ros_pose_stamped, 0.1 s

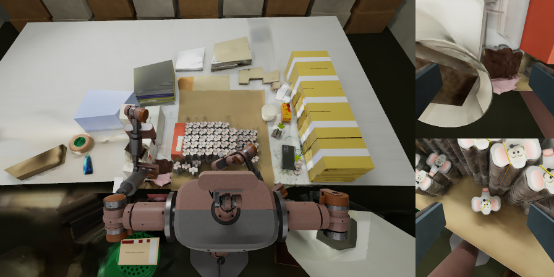R 353 3 153, 36 27 -89, 51 -86 -5, 73. L 451 412 209, -1 -2 -100, 2 -100 2, 78. Camera -151 39 1281, 50 2 -86, 0 -100 -2
right_pose: {position: {x: 0.3534, y: 0.0026, z: 0.1532}, orientation: {x: -0.939, y: -0.252, z: -0.216, w: 0.087}}
right_gripper: {position: 0.0735}
left_pose: {position: {x: 0.4509, y: 0.4117, z: 0.2093}, orientation: {x: 1.000, y: 0.008, z: -0.007, w: 0.008}}
left_gripper: {position: 0.0780}

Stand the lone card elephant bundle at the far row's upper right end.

right_pose: {position: {x: 0.3559, y: 0.0112, z: 0.1541}, orientation: {x: -0.939, y: -0.265, z: -0.205, w: 0.082}}
right_gripper: {position: 0.0728}
